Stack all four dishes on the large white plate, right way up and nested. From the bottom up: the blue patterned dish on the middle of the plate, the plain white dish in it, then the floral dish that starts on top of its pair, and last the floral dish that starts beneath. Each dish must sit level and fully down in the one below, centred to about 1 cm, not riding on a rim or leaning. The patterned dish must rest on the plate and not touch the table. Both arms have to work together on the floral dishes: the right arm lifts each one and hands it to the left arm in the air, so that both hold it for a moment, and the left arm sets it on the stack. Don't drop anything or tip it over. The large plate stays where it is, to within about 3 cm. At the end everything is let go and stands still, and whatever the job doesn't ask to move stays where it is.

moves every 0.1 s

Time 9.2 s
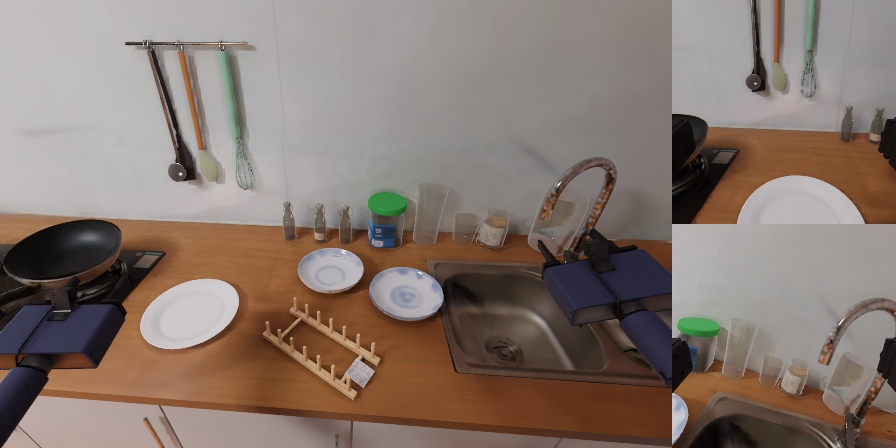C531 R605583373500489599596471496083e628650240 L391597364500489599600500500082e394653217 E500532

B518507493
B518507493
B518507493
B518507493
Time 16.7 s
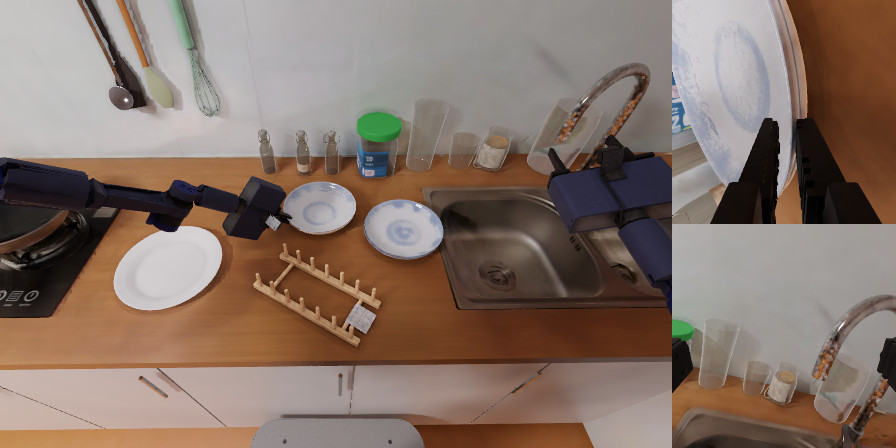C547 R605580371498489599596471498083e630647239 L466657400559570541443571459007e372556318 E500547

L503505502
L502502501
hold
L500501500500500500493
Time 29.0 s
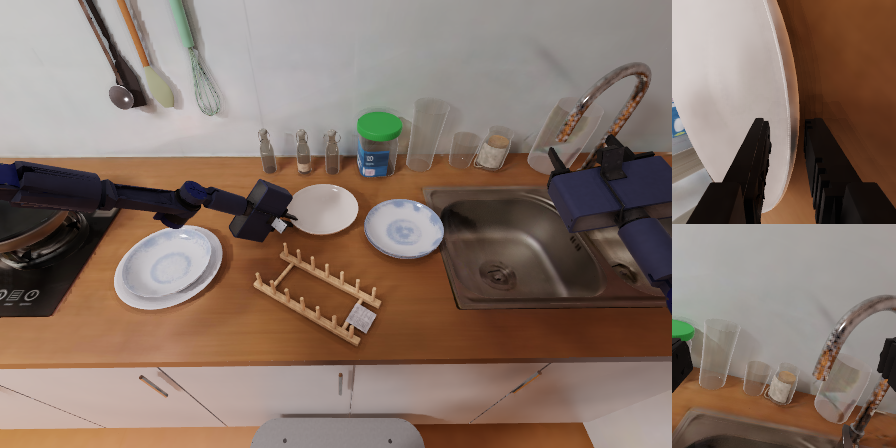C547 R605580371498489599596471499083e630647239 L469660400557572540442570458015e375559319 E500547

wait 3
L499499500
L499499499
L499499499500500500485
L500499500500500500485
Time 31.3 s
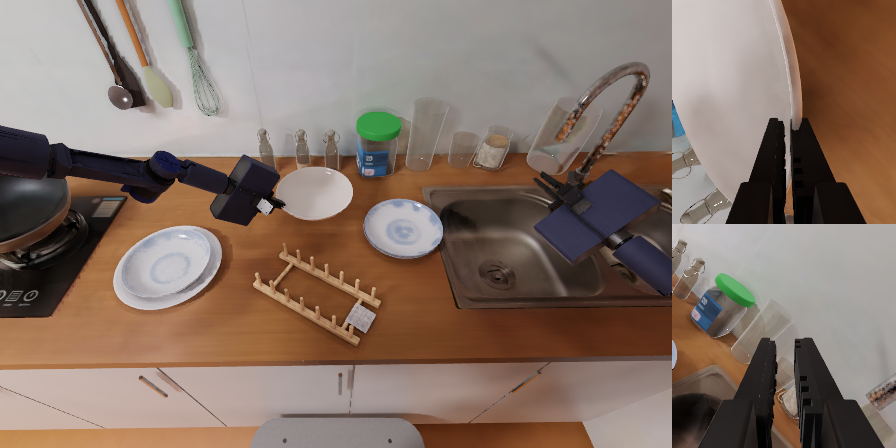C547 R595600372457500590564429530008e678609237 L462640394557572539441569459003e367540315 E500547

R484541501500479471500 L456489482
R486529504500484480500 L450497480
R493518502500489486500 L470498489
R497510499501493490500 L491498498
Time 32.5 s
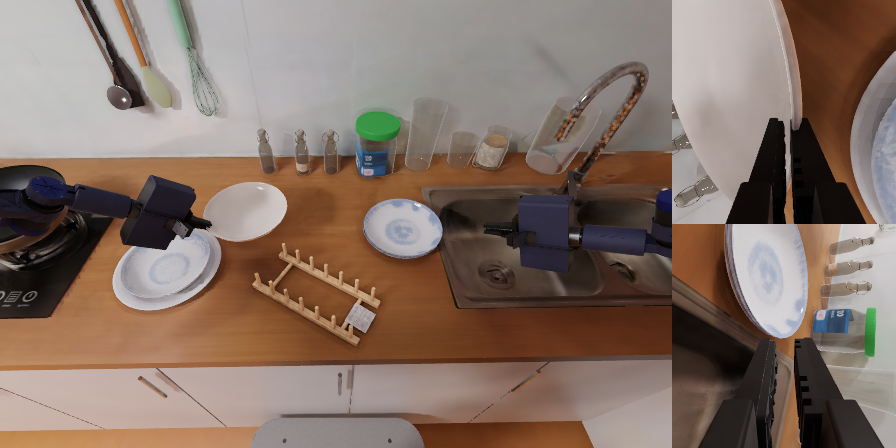C547 R582636371430550552470414542008e677546281 L421639375558571540443570458002e331540289 E500547

R481533506501483479500 L450498478
R478533509501487484500 L450498478500499499498
R475529512501493491500 L451498478
R475526513500497496500 L451498478500499499498
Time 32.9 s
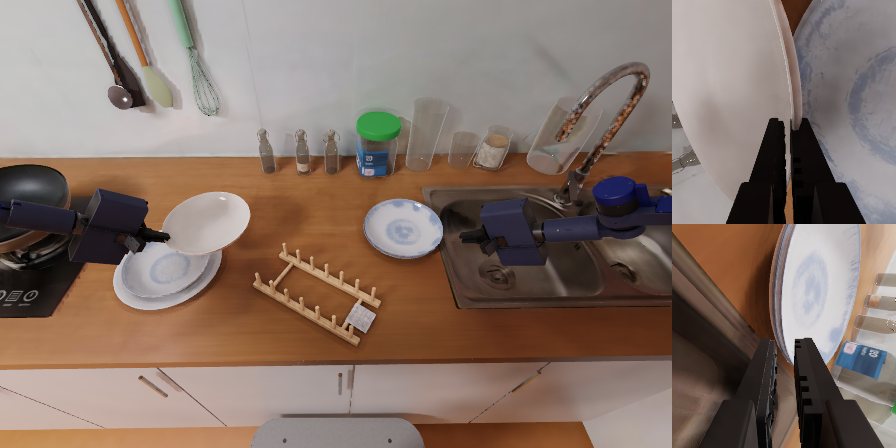C547 R573648376434562542448422534008e662540298 L400639365558571540443570457002e318544271 E500547

R481518510 L451498479
R487511507 L451498479500500499498
R494505504 L457503482
R498502501 L462509485500499499498
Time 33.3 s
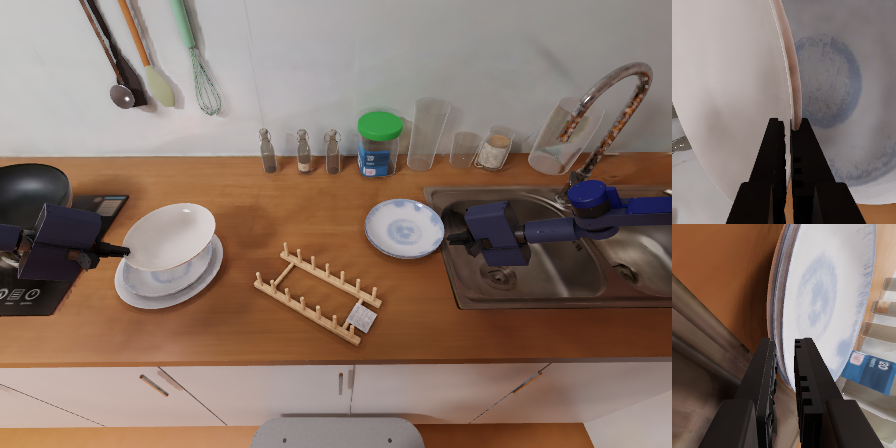C547 R568653378434563541447422534008e658543303 L382640355559571539443571458002e309552254 E500547

L475520489
L486528494
L493524497
L498518498
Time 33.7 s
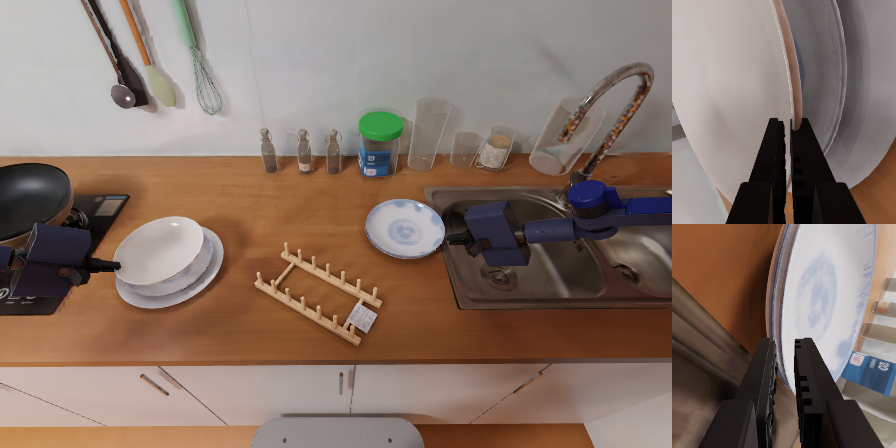C547 R568653378434563541447422534008e658543303 L375650353560570539445571456002e308557250 E500547

L500509500
L501502499
L501499500
hold
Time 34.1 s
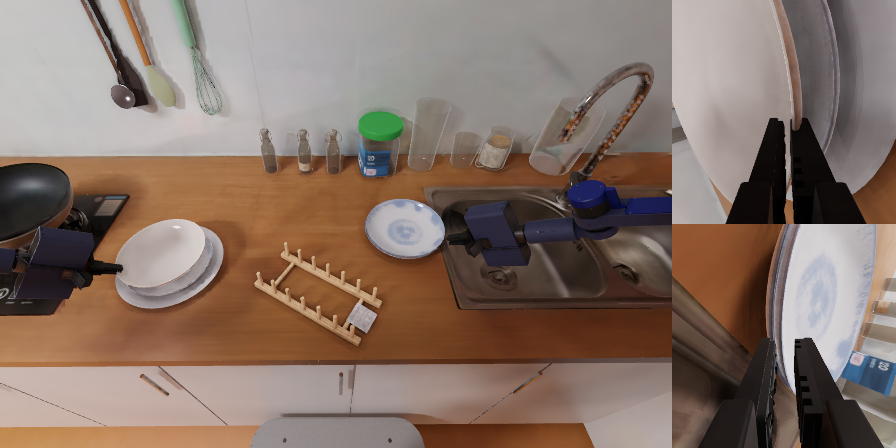C547 R568653378434563541447422534008e658544303 L376651353560570539444571457002e309557252 E500547

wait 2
R498503502 L500505502500501501498
R496506504 L500510503499503502498
R495507505 L501511502499503502498
R494507505500500501500 L501510501
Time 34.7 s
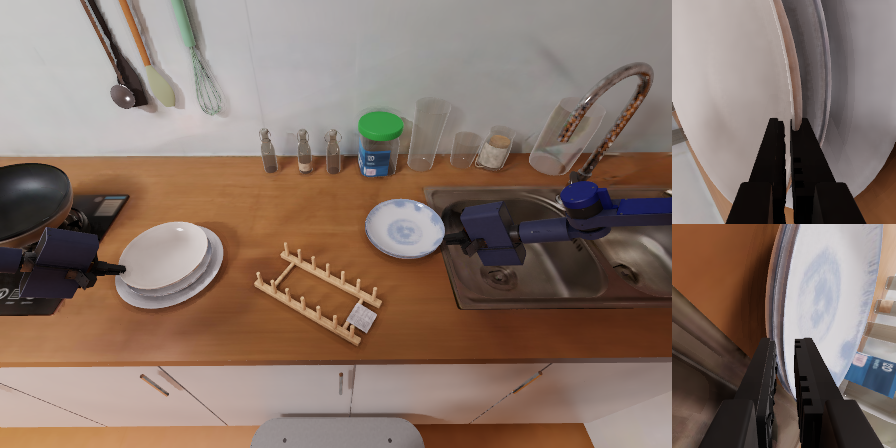C547 R567655380434563542447422534008e656546305 L375654354559572538442570458002e310555256 E500547

R496504502 L500509500
L500507500
L500503500
hold
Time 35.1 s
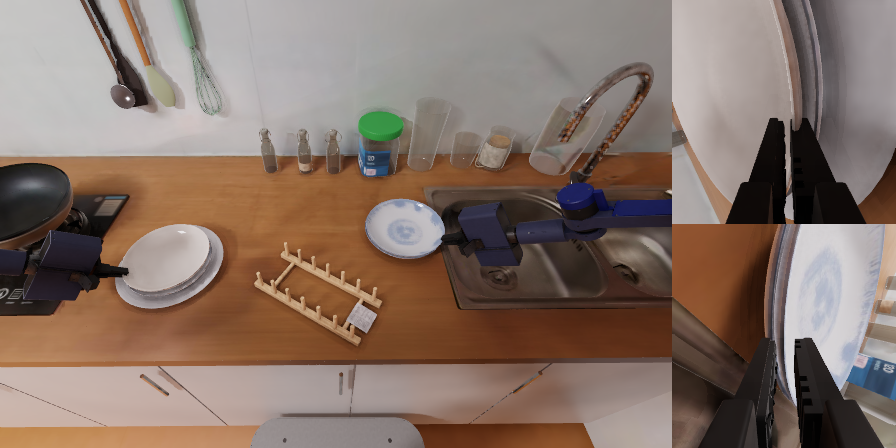C547 R566656380434562542448422534008e656547305 L376656354559571537442570458002e310555257 E500547

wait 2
R499501501 L501501500
R497503503 L501502500
R496504503 L500501500500500500514
R496504503 L500500500500500500509
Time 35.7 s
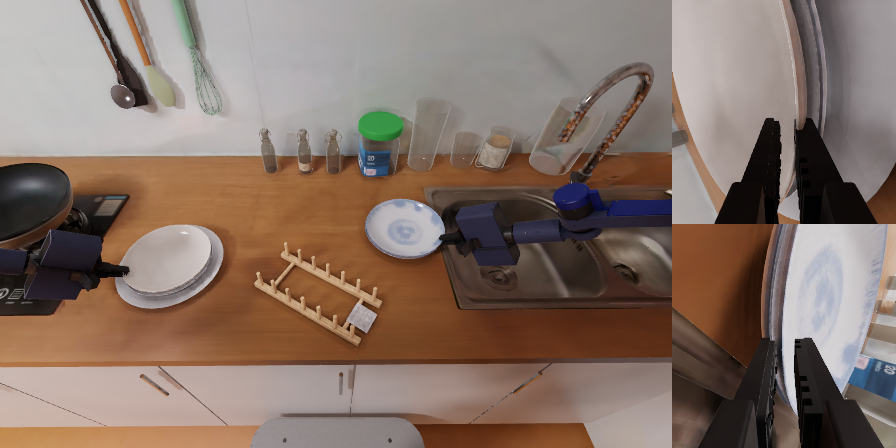C547 R565657382434562542448422534008e655548306 L376655355560571537442570459009e310555257 E500547

R496504502 L500501500500500500505
R496504502
R498502501 L497497498
L494493496
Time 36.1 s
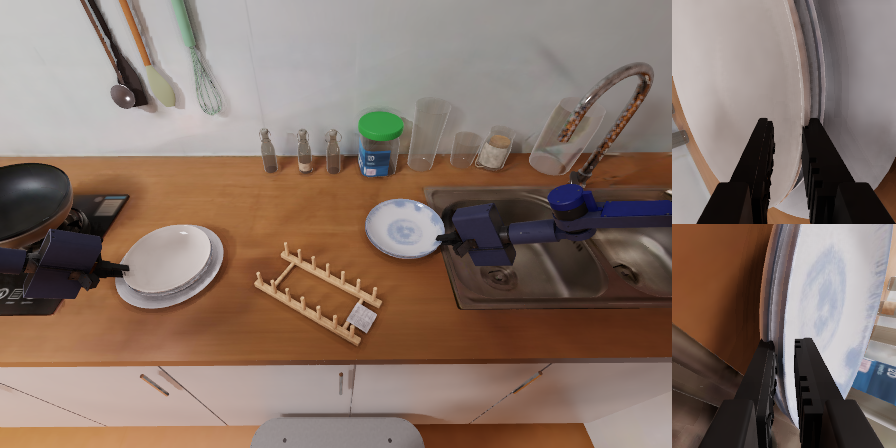C547 R564658382434562542448422534008e654549307 L375655354559571537441570459011e310556256 E500547

R500500500500500500492 L491489495
R500500500500500500492 L490487495
L491488496
L492490496
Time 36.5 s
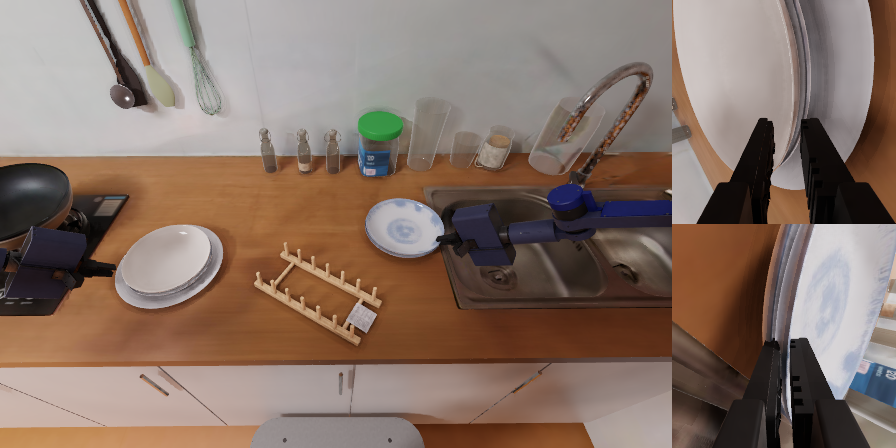C547 R564658382434563541447422533004e654549307 L371651352559572537441570459011e308558250 E500547

L495494498
L499498500
hold
hold
R500493500
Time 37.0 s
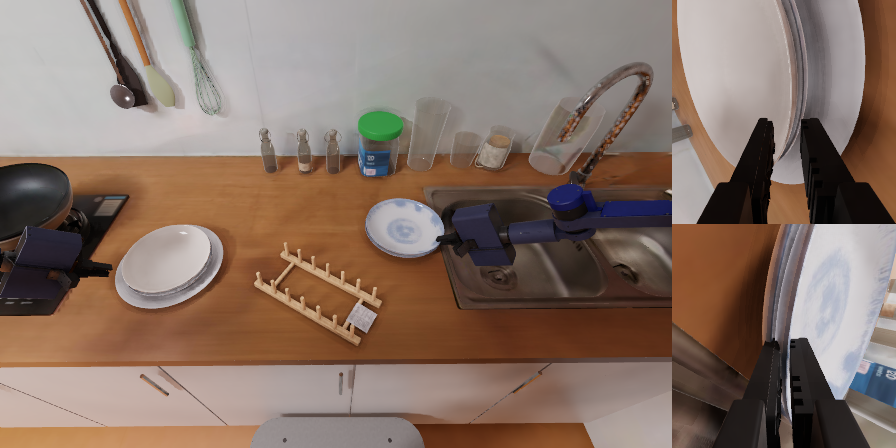C547 R564658382434563541447422534004e654549307 L370650351559572537441570459011e308559248 E500547

R500487500
R500484501
R500484500
R500490500
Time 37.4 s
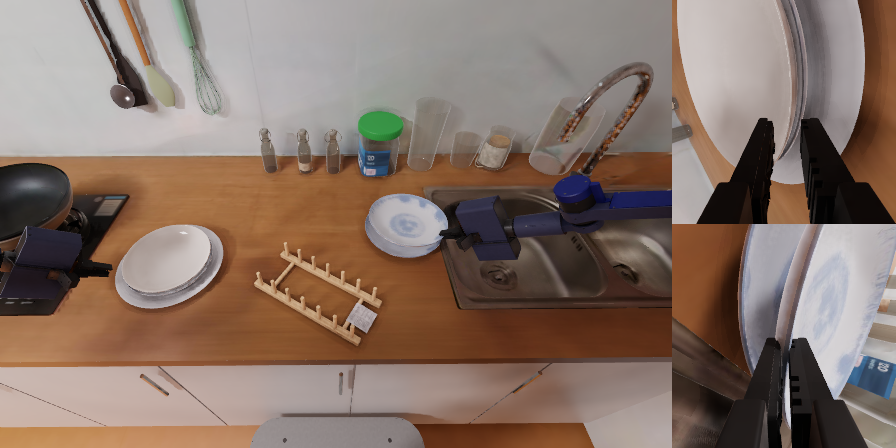C547 R565653382434563542448422535003e654544306 L370650351559572537441570459011e308559248 E500547

R500497500
hold
hold
R499494500 L500494500500501500509
R499488500 L500488500500501500509
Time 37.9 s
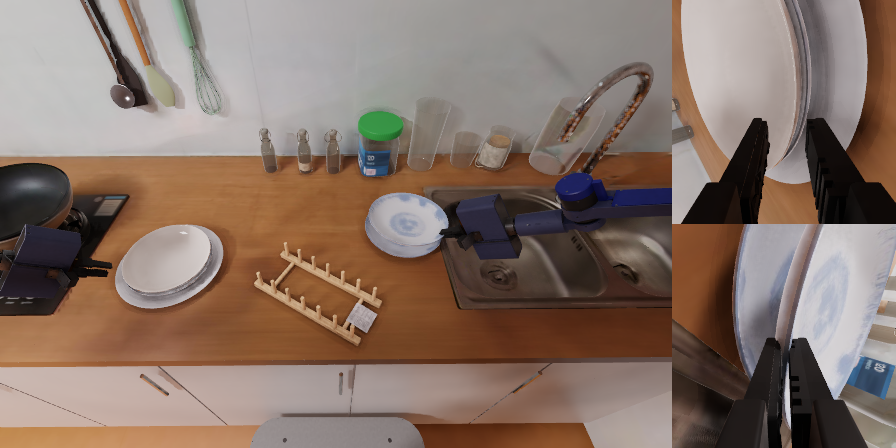C547 R564651382434563542447422534003e653541306 L370648351559572537441570459018e308559247 E500547

R495475500 L502474501
R491465499 L505463501
R479464497501499499498 L518462503
R468468495 L528466504502500499500
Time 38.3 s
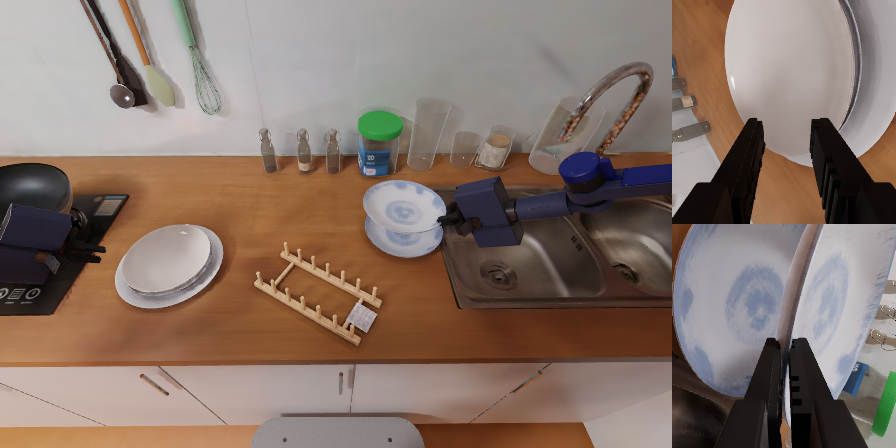C547 R558638381434563541447422535003e648530306 L375635352559571537442570458020e308559245 E500547

R457480493501498499498 L542479506502500498500
R450489492 L555488508503501498500
R448496490502499499498 L560494508503501498500
R447498489 L563497507502500498500
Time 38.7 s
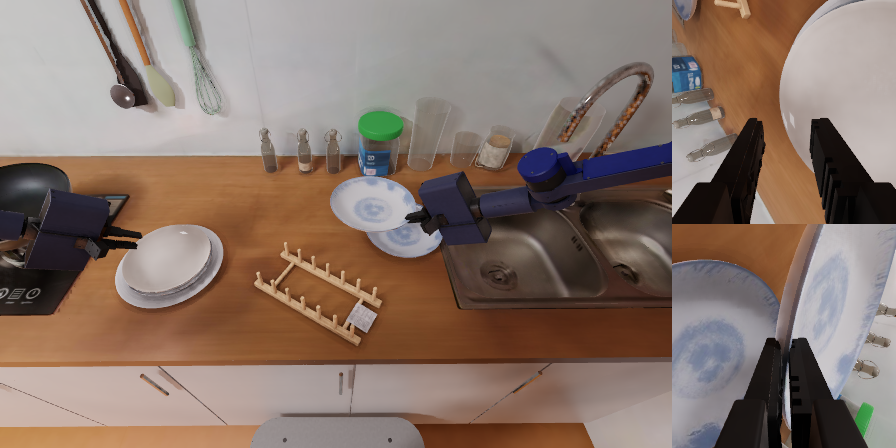C547 R538635373435563543446422533003e632524307 L398630354562568540444574462020e310554254 E500547

R447498489501498499498 L562498507502501498500
R446498490 L562497507502501498500
R446499490502498499498 L554498506502501498500
R446499490 L546498505502501498500
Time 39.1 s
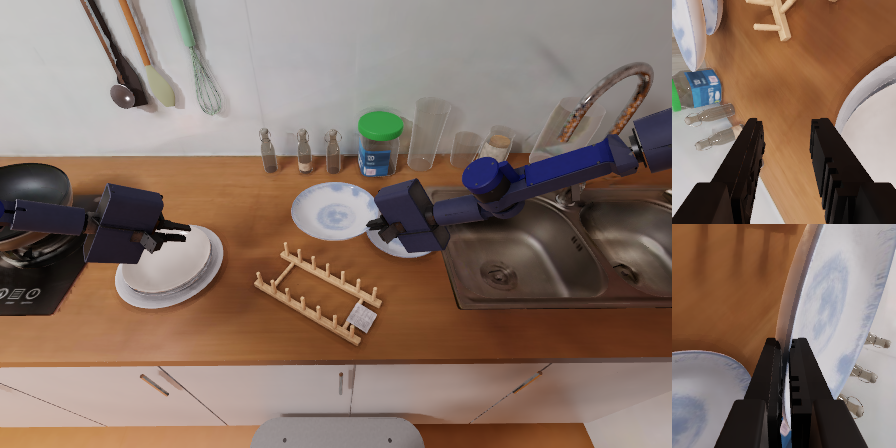C547 R515635368435563542445423532003e612521311 L422628358564564542446577465020e317547271 E500547

R446499489 L530500503
R446498490502498499498 L519500501
R447499489 L509500501
R446498489 L501500500
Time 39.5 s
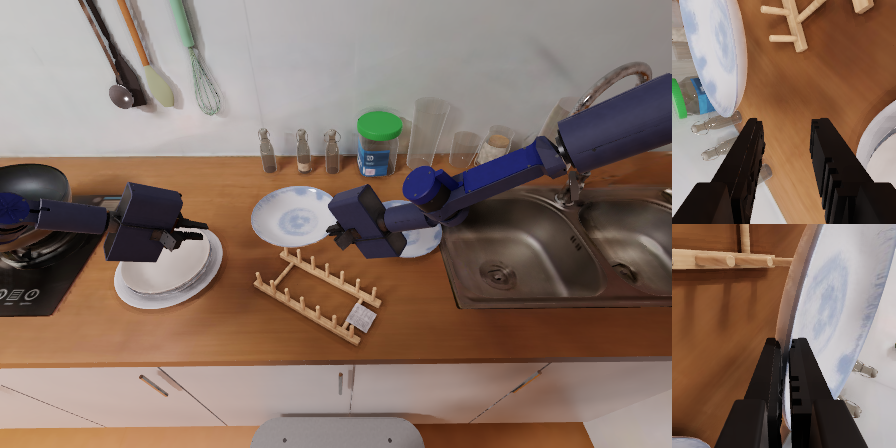C547 R492635364435563541444423530003e590519311 L429628358565564542447577465020e321545277 E500547

R451498491501499499498
R456499492
R470499494501499499498
R482499496
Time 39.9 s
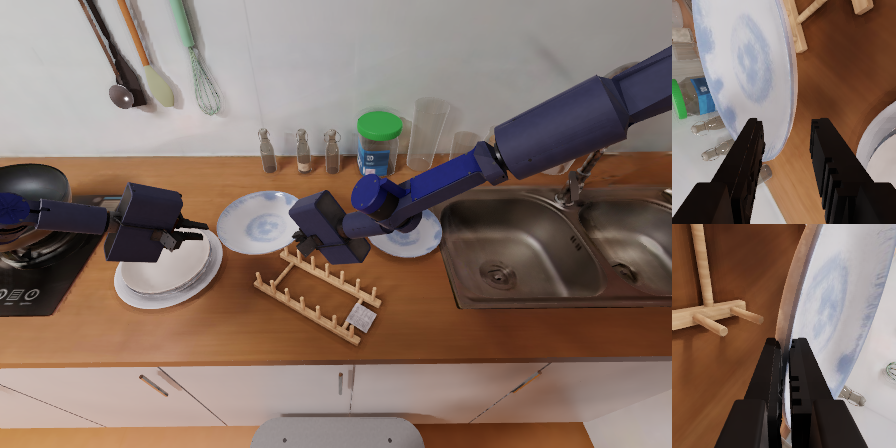C547 R476634360435564541442423528003e573518308 L429628358565564542447577465020e321545277 E500547

R491500498
R498500500
hold
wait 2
L503503501
